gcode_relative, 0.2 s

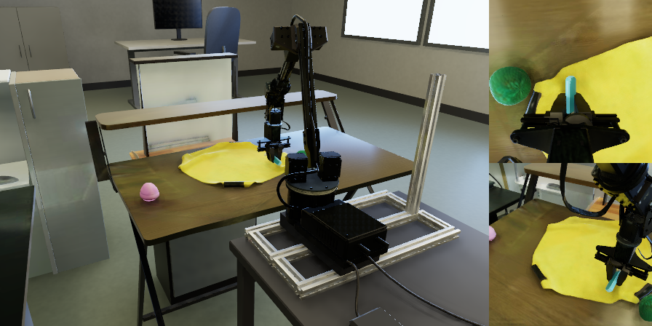R 323 -125 32, -2 1 -100, 7 100 1, 13. Camera -509 419 430, 81 -44 -39, -48 -88 0

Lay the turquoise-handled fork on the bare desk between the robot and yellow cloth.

G91 G1 X-1.4 Y0.8 Z16.7 A0.0 B0.0 C0.0 S0.0
